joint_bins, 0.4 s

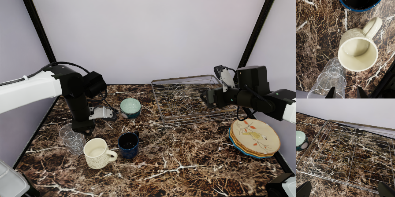R joints 27 65 51 -16 2 1, 339 -246 248, 79 33 -51, 39 -92 0, 92. L joints -38 88 78 -78 -4 38, 218 239 172, 7 3 -100, -97 -23 -7, 31. Camera -179 20 667, 76 -1 -65, -1 -100 0

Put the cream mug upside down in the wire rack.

128 128 128 128 128 128 255 124 118 118 132 129 132 88
